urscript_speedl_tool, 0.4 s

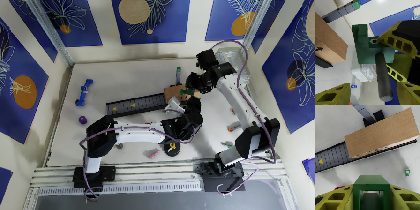R 143 693 534, -26 87 43, 94 33 -9, 32. L 130 704 456, 27 20 94, 37 -92 9, 48. Camera 941, -3 85 53, 100 3 0

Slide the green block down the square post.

speedl(in_tool([0.000, 0.000, 0.000, 0.00, 0.00, 0.00]), a=5) # right
rq_move(199) # right
speedl(in_tool([0.000, 0.000, 0.011, 0.01, 0.00, 0.00]), a=5) # left
rq_move(123) # left
